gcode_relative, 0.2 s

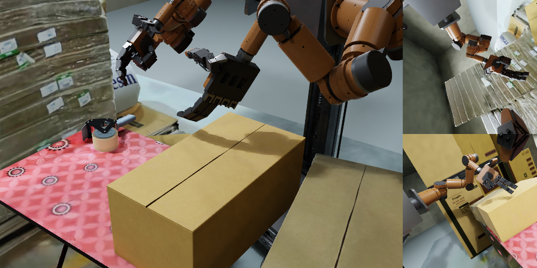R 647 -122 377, -9 100 -2, -33 -1 95, 150, tips -93 -45 167, -185 -207 111, -161 -230 107, -37 -90 42, -19 -109 35. L 675 208 426, 4 -99 17, -21 -17 -96, 151, tips -96 46 167, -185 209 111, -161 232 108, -37 91 42, -18 109 35. Base. Camera 1389 1333 946, -48 -73 -49, -84 55 0

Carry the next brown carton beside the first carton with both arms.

M100 (base) -4.1 -6.3 -1.2
